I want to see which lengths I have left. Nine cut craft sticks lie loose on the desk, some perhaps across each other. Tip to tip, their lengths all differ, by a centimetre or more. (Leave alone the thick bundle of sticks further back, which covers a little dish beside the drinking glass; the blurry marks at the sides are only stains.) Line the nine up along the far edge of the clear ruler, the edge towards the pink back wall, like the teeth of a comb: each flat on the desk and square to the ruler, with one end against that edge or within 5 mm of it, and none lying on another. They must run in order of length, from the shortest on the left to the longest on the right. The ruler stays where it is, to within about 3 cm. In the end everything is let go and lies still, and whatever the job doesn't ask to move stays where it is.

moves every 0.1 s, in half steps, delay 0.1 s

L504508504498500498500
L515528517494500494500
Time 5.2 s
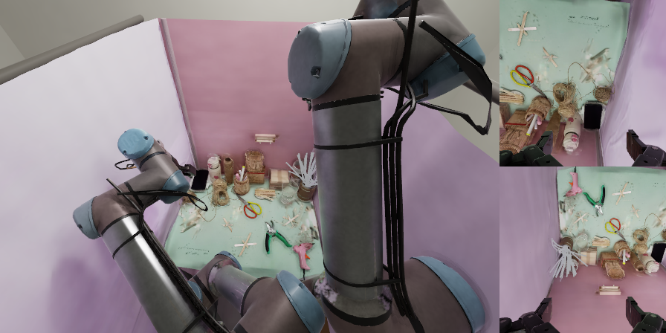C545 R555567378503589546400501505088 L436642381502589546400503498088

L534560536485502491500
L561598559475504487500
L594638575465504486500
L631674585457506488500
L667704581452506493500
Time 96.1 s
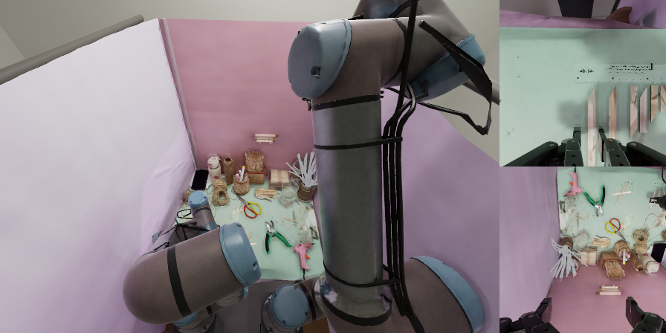C545 R555567378503589546400501505087 L452739367500600500401500510022

L502496502
hold
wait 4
L504500506500506500500
L520494527500522500500
L547486557500546500500
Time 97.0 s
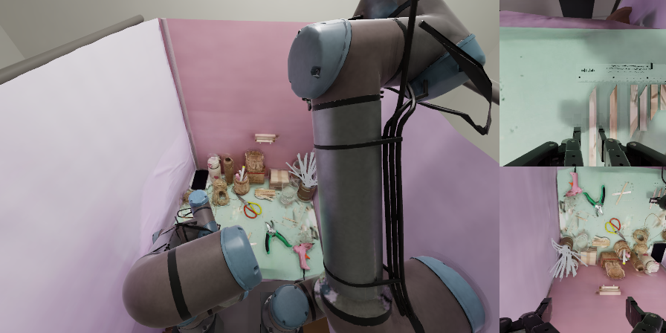C545 R555567378503589546400501505087 L452738367500600500401500510022

L583478591500574500500
L631474621500602500500
L684472642500628500500
L739476649500648500500
L703484615500618500500
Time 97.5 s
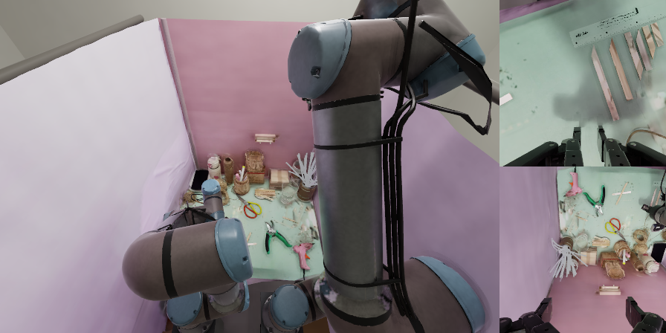C545 R555567378503589546400501505087 L467735381500600500413500549022

L744492602500628500500
L783500582498636500500
L732502557498608500500
L773510538500618500500
L703510518500586500500
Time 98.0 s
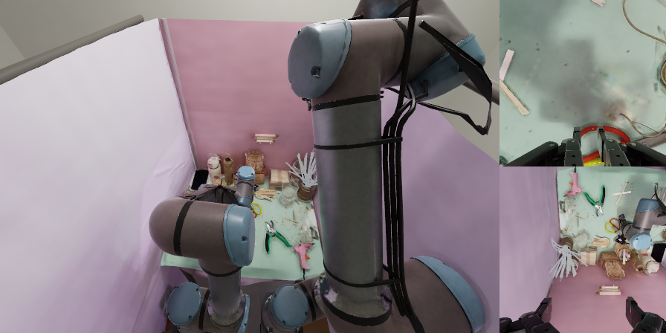C545 R555567378503589546400501505087 L503733397500600500463500593022

L738516500500598500500
L761522479500604500500
L713518478500584500500
L718522461500584500500
L696522453500576500500
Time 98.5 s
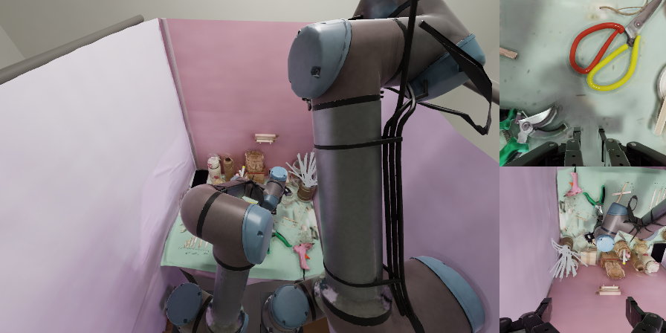C545 R555567378503589546400501505087 L538735398500600500512500599022

L660520455500562502500
L612514465500544502500
L569510476500526502500
L535506488500514500500
L518504493498506500500
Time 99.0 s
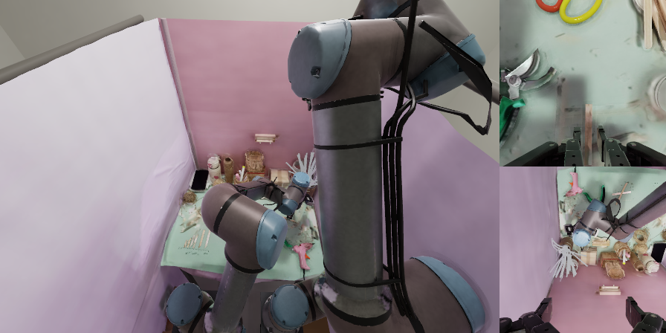C545 R555567378503589546400501505087 L560738392500600500540500592022

L508502498
L504502498
hold
hold
hold
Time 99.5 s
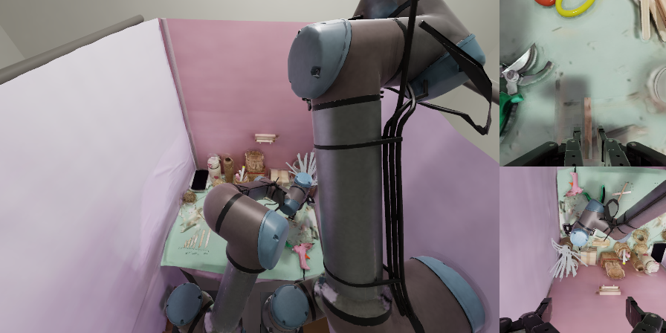C545 R555567378503589546400501505087 L562738392500600500542500591022

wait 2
L498506500
L498510500
L498514500
L498516500502498500500
L498516500
L500516500502496500500
L500516500
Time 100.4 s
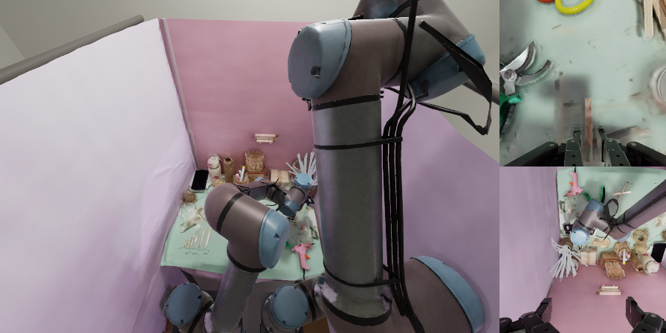C545 R555567378503589546400501505087 L562740392500600500542500591022

L500512500
L500512500500498500494
L500510500500498500494
L500510500500500500494
L500510500
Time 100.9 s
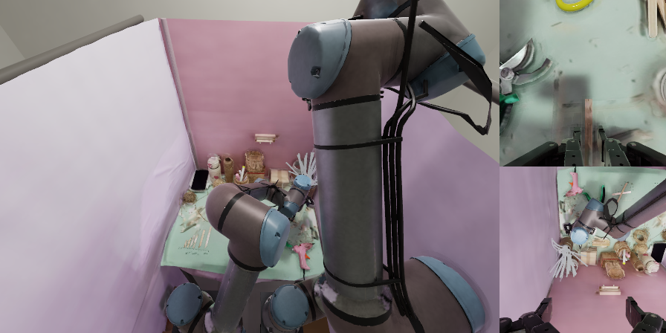C545 R555567378503589546400501505087 L562742392500600500540500591021

L500510500
L500510500
L500510500
L500510500
L500508498
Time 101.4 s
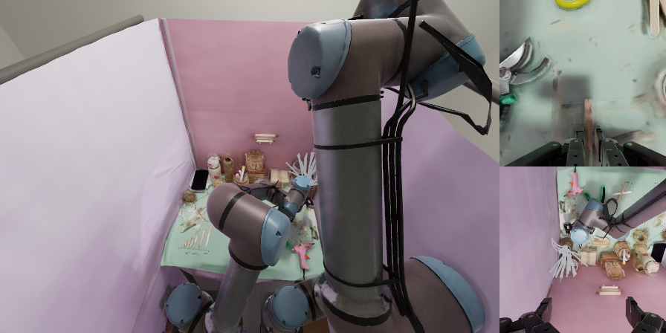C545 R555567378503589546400501505087 L562743392500600500541500591016

L500508498
L500508498
L500508500
L500506500
L500504500
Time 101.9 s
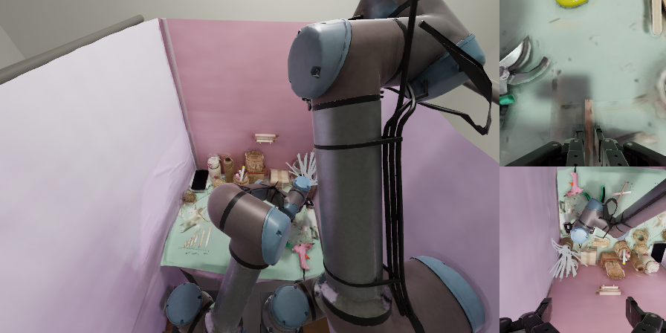C545 R555567378503589546400501505087 L562744392500600500541500591016

hold
hold
hold
L500502498
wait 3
L500500500500500500483
L500502500500500500483
L500500500500500500483
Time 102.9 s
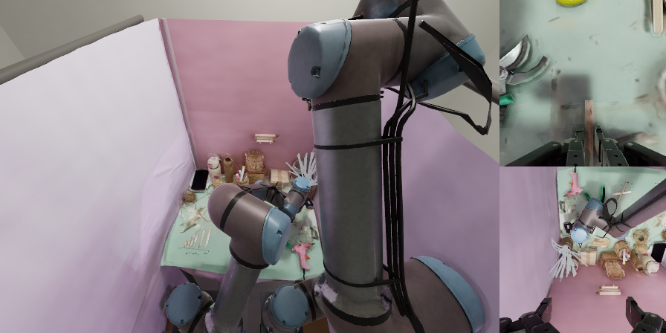C545 R555567378503589546400501505087 L562745392500600500541500591016

hold
L498496498498498500491
L498496498498498500492
L498496498498498500492
L498496498500500500492
L498496500
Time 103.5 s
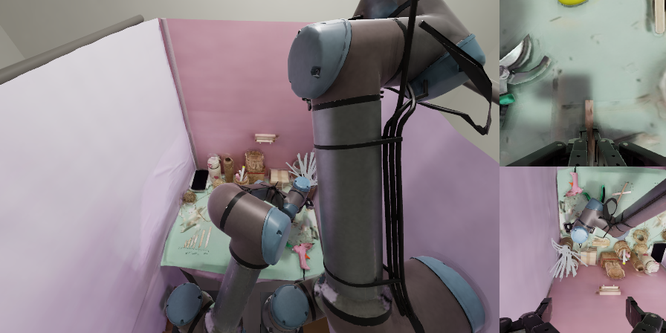C545 R555567378503589546400501505087 L562745392500600500540500592008

L500496500
L500496502
L500496502
L500486502
L500474502
L494466498
L490460499
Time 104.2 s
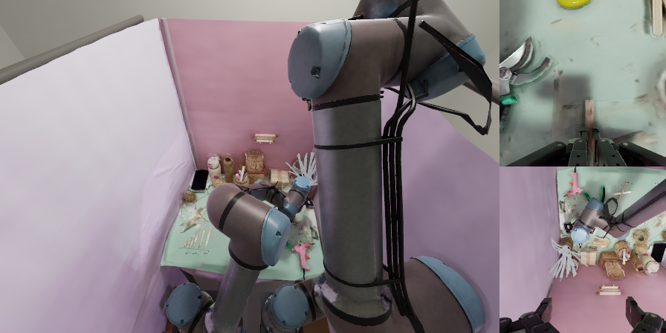C545 R555567378503589546400501505087 L561743392500600500541500591008

L488464497
L490474499
L492486498
L494494498
hold
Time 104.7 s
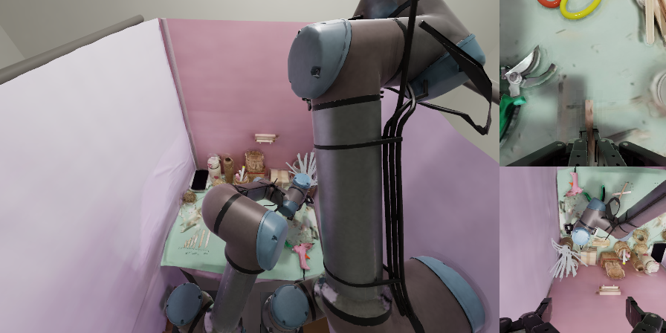C545 R555567378503589546400501505087 L560738391500600500541499591008

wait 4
L488500505498496500492
L457496517500484500492
L406488535500468500492
L343482551500446500492
L281476559500426500492
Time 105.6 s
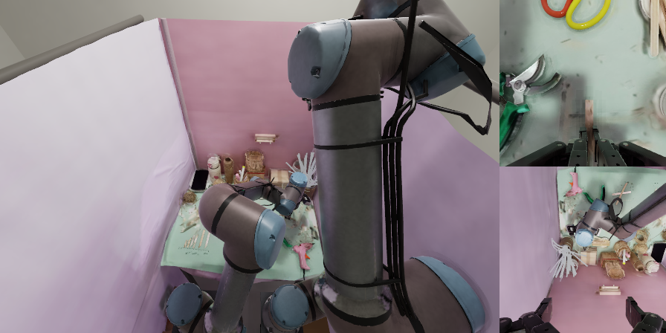C545 R555567378503589546400501505087 L555737393500600500535500594008

L223472556500406500492
L272478539500422500492
L243478521500410500492
L217482496500398500492
L271486491500418500492
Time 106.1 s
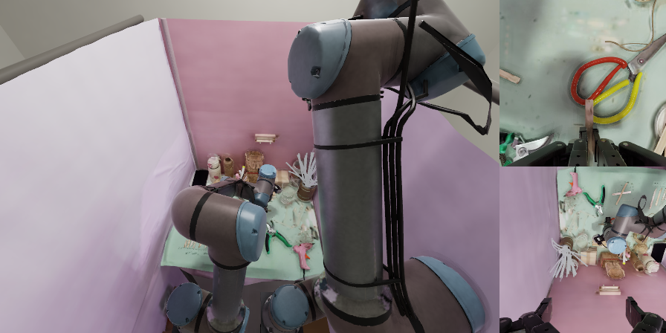C545 R555567378503589546400501505087 L519734400500600499494501600008

L246490467500404500492
L234496437500392500492
L288498442502412500492
L277504417502400500492
L283510392502394500492
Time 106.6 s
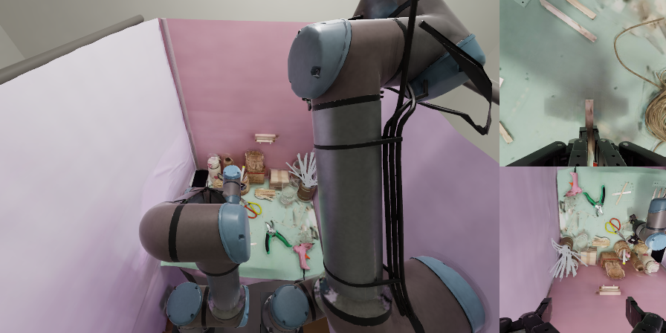C545 R555567378503589546400501505087 L481732395500600499446501584008

L284516368500384500492
L299522353500382500492
L327526350500386500492
L364528360500398500492
L399526382500416500492
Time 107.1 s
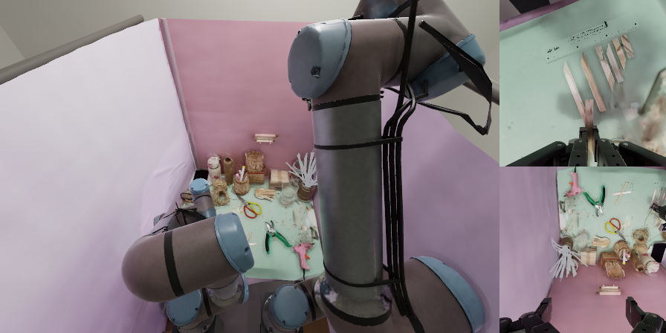C545 R555567378503589546400501505087 L450735376500600500409500541008

L433522412500438500492
L459516444500460500492
L478510467500478500492
L489504485500488500492
L496502492
